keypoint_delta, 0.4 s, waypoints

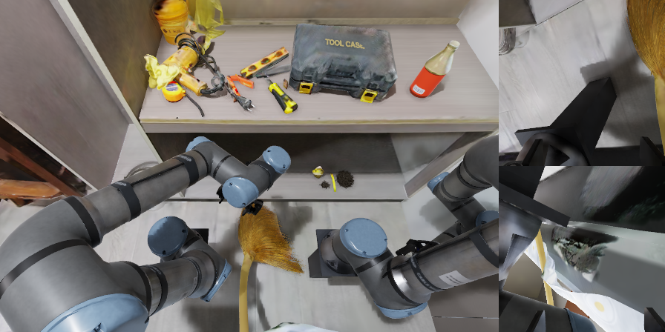R 458 881 84, -84 13 -52, 53 37 -76, 88. L -70 845 318, -44 89 -9, 85 38 -36, 88. Camera 622, -1 87 50, 100 1 0

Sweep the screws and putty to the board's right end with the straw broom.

R489520482501477507492476500 L512534489496500500498498503
